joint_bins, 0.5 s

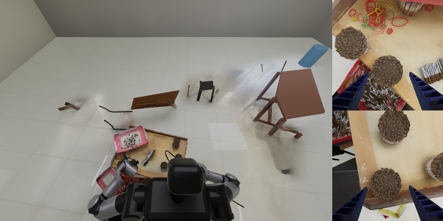R joints -25 -44 54 -135 -34 81 -82, 216 -55 82, 16 37 -91, 92 -39 0, 82. L joints 9 56 -10 -129 28 80 25, 283 375 82, 35 20 -91, 49 -87 0, 83. Camera -54 62 1333, 62 -1 -79, -1 -100 1

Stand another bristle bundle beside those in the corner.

130 130 131 134 132 123 126 206 128 128 128 128 129 128 128 207
